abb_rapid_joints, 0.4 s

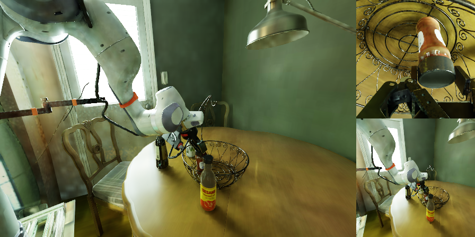R joints 18 21 -13 -130 -23 179 34, 641 70 126, 47 -5 -88, 11 99 0, 54. Camera 230 -401 469, 51 82 -27, 84 -54 -5
MoveAbsJ [17.9,20.6,-13.5,-130.2,-22.5,178.7,34.3], vmax, fine, tool0;
g_MoveTo 54.1;

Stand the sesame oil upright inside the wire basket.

MoveAbsJ [17.2,5.3,-12.5,-138.8,-21.8,171.7,31.3], vmax, fine, tool0;
g_MoveTo 87.6;
